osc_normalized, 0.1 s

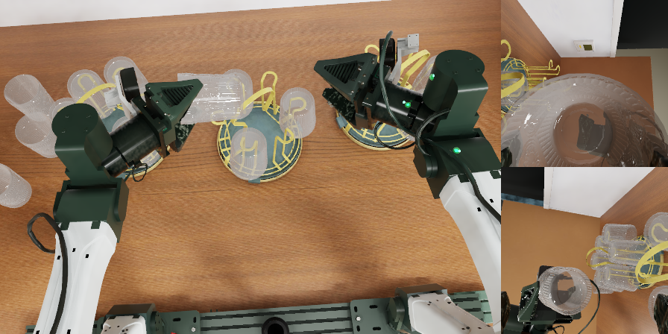R 350 -96 337, 55 81 -20, 7 -28 -96, 92. L 340 111 325, 61 -78 -12, 2 -14 99, 77. Camera 15 32 903, 34 0 -94, -6 -100 -2

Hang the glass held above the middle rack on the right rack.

[0.002, 0.012, 0.015, 0.051, 0.004, -0.014, -0.99, 0.026, -0.081, 0.023, -0.044, -0.025, -0.017, 0.22]
